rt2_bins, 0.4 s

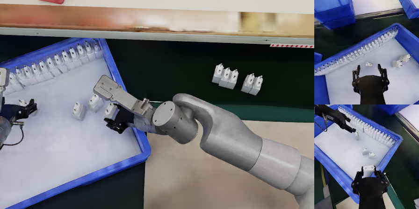R 409 139 146, 29 61 -74, 91 -42 1, 37. L 435 401 129, 67 6 -74, -1 -100 -9, 70. Camera 120 17 1102, 32 1 -95, 3 -100 0

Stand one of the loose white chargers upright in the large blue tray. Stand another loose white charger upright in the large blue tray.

0 118 173 127 128 127 127 218 128 128 128 128 128 128 0
